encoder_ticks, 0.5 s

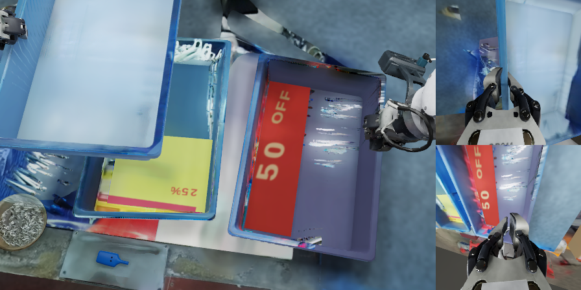R joints -5 -34 8 -92 10 48 73, 496 -249 167, 23 20 -95, -20 -95 -25, 2. L joints 10 -44 -31 -61 6 7 -76, 627 343 307, 50 -21 -84, -9 -98 19, 5. Camera 178 32 891, 39 -1 -92, -2 -100 0
1988,1658,2134,1007,2160,2594,2881,2,2157,1544,1694,1353,2113,2127,1187,5

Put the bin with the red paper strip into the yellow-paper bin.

1896,1771,2173,866,2171,2617,2702,39,2157,1544,1694,1353,2113,2127,1187,0
